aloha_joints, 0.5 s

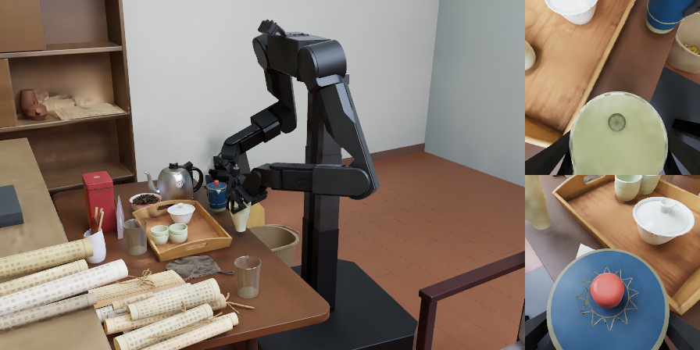R joints 20 26 8 -93 -3 42 7, 347 -168 70, 46 67 -58, 82 -58 -1, 69. L joints -9 -26 -38 109 13 -17 -50, 328 56 106, 28 -49 -82, -86 -51 0, 73. Torso joints 60. Base. Camera 847 1666 838, -33 -88 -34, -94 35 0
[-0.165, -0.462, -0.664, 1.908, 0.226, -0.304, -0.881, 0.73, 0.354, 0.461, 0.140, -1.620, -0.061, 0.737, 0.124, 0.69, 0.060, 0.000, 0.000, 0.000]

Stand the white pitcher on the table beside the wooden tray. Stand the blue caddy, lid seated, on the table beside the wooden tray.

[-0.165, -0.462, -0.664, 1.908, 0.226, -0.304, -0.881, 0.59, 0.349, 0.460, 0.142, -1.626, -0.060, 0.738, 0.117, 0.55, 0.060, 0.000, 0.000, 0.001]
